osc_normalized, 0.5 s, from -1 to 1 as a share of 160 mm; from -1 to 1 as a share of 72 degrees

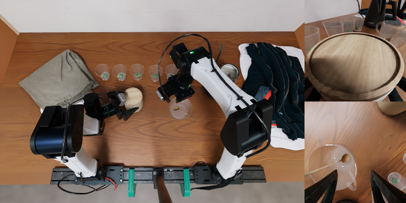R 320 -70 118, -14 17 -98, 88 48 -4, 53. L 320 124 56, 48 -83 -27, -86 -51 6, 88. Camera 60 32 786, 33 -1 -94, 0 -100 0

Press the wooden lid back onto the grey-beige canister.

[0.003, 0.002, 0.011, 0.006, -0.002, -0.001, -0.04, 0.030, 0.109, -0.064, 0.000, -0.005, 0.041, -0.64]
